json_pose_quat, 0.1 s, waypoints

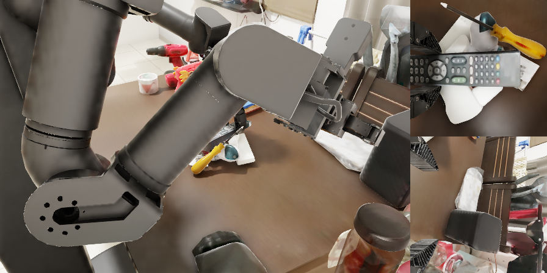R 374 -329 273, 78 23 -58, 26 -96 -3, 105. L 391 47 51, 5 -24 -97, -18 95 -24, 53. Camera -109 -639 598, 41 71 -56, 86 -50 -1
{"right": {"position": [0.374, -0.329, 0.273], "rotation": [0.073, -0.883, -0.113, -0.451], "gripper": 0.105}, "left": {"position": [0.391, 0.047, 0.051], "rotation": [0.013, -0.094, 0.988, -0.123], "gripper": 0.053}}

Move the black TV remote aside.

{"left": {"position": [0.390, 0.047, 0.051], "rotation": [0.013, -0.096, 0.988, -0.122], "gripper": 0.012}}
